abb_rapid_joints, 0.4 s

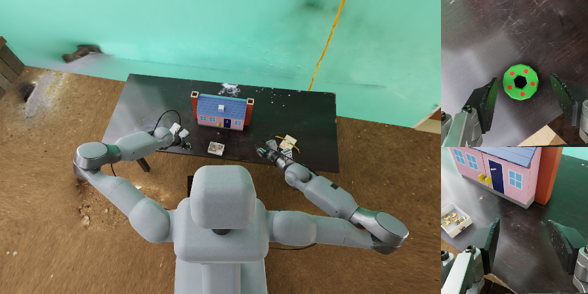R joints 50 -6 -104 135 79 -13 16, 456 -202 190, 78 38 -50, 43 -90 0, 50. L joints -40 -39 101 -98 -98 30 -3, 534 195 16, 32 -27 -91, -63 -78 1, 52. Camera -142 7 1274, 47 -1 -88, 0 -100 1
T_ROB_R: MoveAbsJ [50.3,-6.5,-104.4,135.2,79.4,-12.9,15.8], vmax, fine, tool0;
T_ROB_R: g_MoveTo 49.9;
T_ROB_L: MoveAbsJ [-39.8,-38.9,100.9,-97.7,-97.5,30.3,-2.9], vmax, fine, tool0;
T_ROB_L: g_MoveTo 51.7;

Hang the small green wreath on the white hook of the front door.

T_ROB_R: g_MoveTo 50.4;
T_ROB_L: MoveAbsJ [-41.8,-40.6,104.4,-97.2,-98.3,28.6,-2.4], vmax, fine, tool0;
T_ROB_L: g_MoveTo 37.9;
